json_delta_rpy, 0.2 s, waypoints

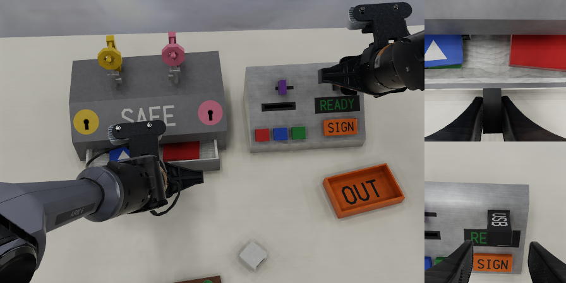R 467 -211 158, 56 1 -83, 3 -100 0, 46. L 370 122 31, 50 3 -86, 6 -100 0, 14. Camera -16 37 729, 55 -2 -84, -4 -100 0

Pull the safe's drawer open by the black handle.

{"right": {"position": {"x": 0.2, "y": -0.2, "z": 0.0}, "rotation": {"roll": -0.1, "pitch": -0.1, "yaw": -0.1}, "grip": 0.47}, "left": {"position": {"x": -25.8, "y": -0.5, "z": -1.2}, "rotation": {"roll": 0.1, "pitch": 0.2, "yaw": 0.0}, "grip": 0.00}}
